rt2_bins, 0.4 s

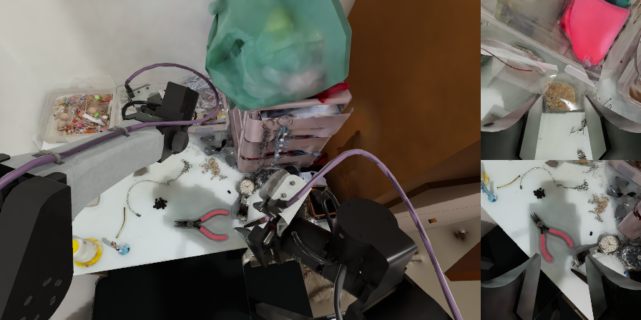R 223 -92 147, 66 65 -38, 70 -72 -1, 51. L 478 81 19, 62 34 -70, 47 -88 -1, 47. Camera 122 -27 564, 46 -14 -88, -16 -98 8

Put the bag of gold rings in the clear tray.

0 128 128 127 128 128 128 102 128 128 128 128 128 128 115
